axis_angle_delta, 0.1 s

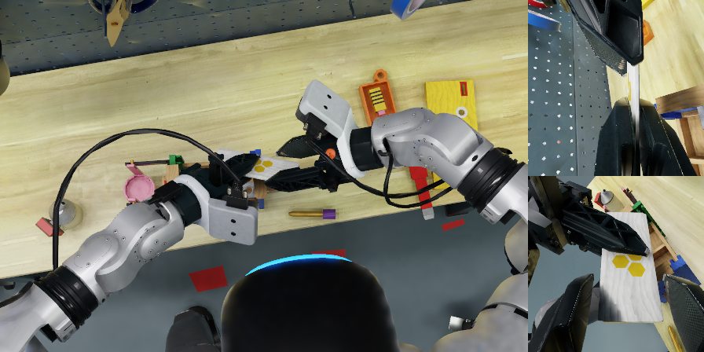R 255 -3 173, -1 87 -50, 73 -34 -59, 52. L 267 29 159, 46 -76 -46, -62 9 -78, 4. Camera 103 32 1029, 17 -2 -99, -11 -99 0

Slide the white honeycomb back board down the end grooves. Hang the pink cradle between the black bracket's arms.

right position: -0.7 -2.8 1.3; rotation: 0.12 -0.90 -0.41 2.1; gripper: 5.2
left position: 0.4 1.0 0.6; rotation: 0.27 0.93 0.25 10.2; gripper: 0.0
